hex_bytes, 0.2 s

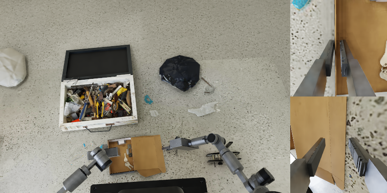R 106 1387 373, -71 70 2, 70 71 9, 33. L -226 1397 339, 5 98 18, 99 -7 13, 9. Camera 1428, -1 89 46, 100 1 0

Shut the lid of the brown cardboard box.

800800800800800800A718077F47F880F802800FFF
